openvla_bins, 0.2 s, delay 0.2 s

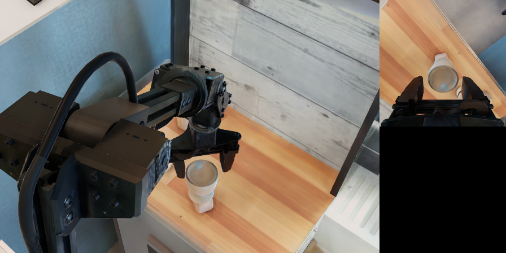R 18 52 660, 0 61 79, -99 14 -10, 55. Camera 659, 0 -62 -79

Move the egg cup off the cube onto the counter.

128 135 135 129 128 128 255
